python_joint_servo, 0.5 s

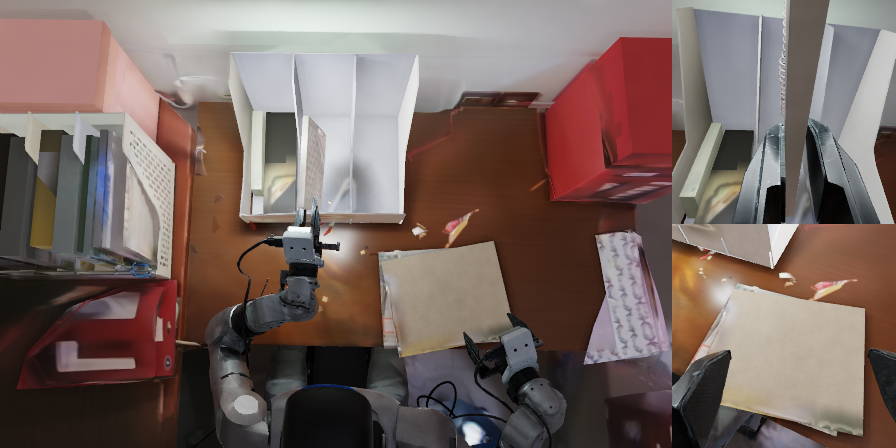R joints 28 -39 -70 -47 33 68 69, 161 -278 183, 74 33 -59, 38 -92 -4, 82. L joints -49 26 -27 -34 -66 42 72, 369 47 262, 100 -6 -5, -5 -99 10, 10. Camera 159 -3 1176, 19 0 -98, 1 -100 0
right.servo_j([0.487, -0.673, -1.215, -0.819, 0.579, 1.190, 1.197])
right.gripper.move(0.082)
left.servo_j([-0.850, 0.453, -0.467, -0.595, -1.148, 0.733, 1.263])
left.gripper.move(0.010)

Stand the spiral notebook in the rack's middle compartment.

left.servo_j([-0.952, 0.402, -0.479, -0.152, -1.024, 0.605, 1.017])
left.gripper.move(0.000)
